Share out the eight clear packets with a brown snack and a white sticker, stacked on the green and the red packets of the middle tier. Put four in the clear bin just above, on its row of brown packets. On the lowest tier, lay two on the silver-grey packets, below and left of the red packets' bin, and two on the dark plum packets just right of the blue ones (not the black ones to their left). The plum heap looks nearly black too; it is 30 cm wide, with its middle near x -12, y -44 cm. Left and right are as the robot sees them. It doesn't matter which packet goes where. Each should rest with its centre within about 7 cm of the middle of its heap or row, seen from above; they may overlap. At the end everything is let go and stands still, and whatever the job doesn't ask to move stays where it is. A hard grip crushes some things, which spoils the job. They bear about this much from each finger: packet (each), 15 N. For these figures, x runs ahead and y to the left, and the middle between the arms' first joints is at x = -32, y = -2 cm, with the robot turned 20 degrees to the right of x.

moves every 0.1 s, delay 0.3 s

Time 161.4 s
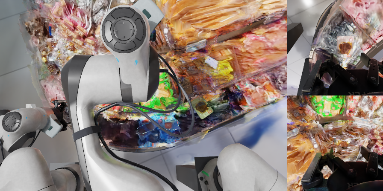C574 R489650337497587549400497499079e517622191 L408764299521594526496474597078e350634205

R511497481497501496500
R510498483497501496500
R509499485497501497500
R509499487497501497500
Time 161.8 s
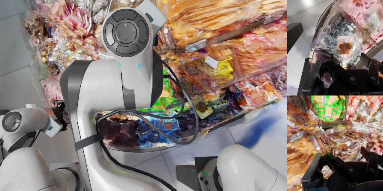C574 R490648332497588547400497499079e519622188 L408764299521594526496474597078e350634205

R509499487497501497500
R510499488498501497500
R509500490498501497500
R508502492499501497500
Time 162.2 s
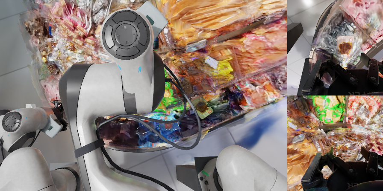C574 R491647329497589545400497500079e520621186 L408764299521594526496474597078e350634205

R508503494499501496500
R508503495499501496500
R508503496499501496500
R508503496499501497500
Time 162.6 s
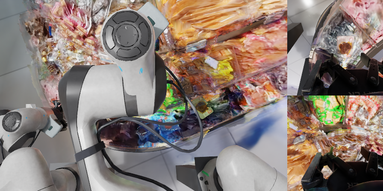C574 R491646328497589545400497500079e520621186 L408764299521594526496474597078e350634205

R506503496
R504502497
R502501498
hold
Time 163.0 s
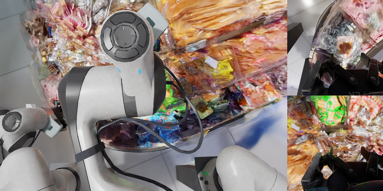C574 R492647327499590544400499500079e520622185 L408764299521594526496474597078e350634205

hold
hold
hold
hold
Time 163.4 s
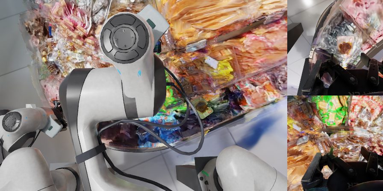C574 R493647326500590544400500501079e521622185 L408764299521594526496474597078e350634205

hold
hold
hold
hold
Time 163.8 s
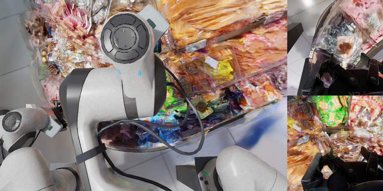C574 R493647326500590544400500501079e521622185 L408764299521594526496474597078e350634205

hold
hold
hold
hold
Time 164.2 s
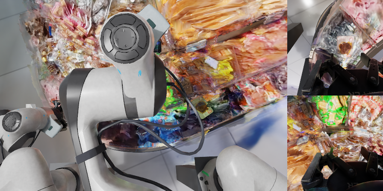C574 R493647326500590544400500501079e521622185 L408764299521594526496474597078e350634205

hold
hold
hold
hold
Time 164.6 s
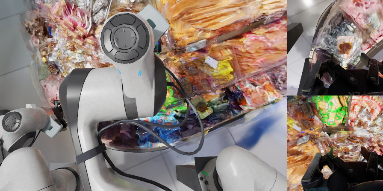C574 R493647326500590544400500501079e521622185 L408764299521594526496474597078e350634205

done
